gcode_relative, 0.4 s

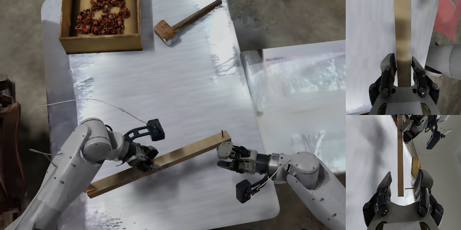R 380 -115 140, 34 91 -24, 42 8 90, 61. L 392 81 112, -16 -63 -76, -89 -24 39, 41. Camera 118 60 1209, 36 -4 -93, -12 -99 0

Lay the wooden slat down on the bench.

T1 G91 G1 X1.3 Y1.1 Z-2.1 A-0.9 B-0.7 C1.2 S60.0
T2 G91 G1 X-1.9 Y-0.8 Z4.4 A-0.5 B1.9 C-0.6 S0.0
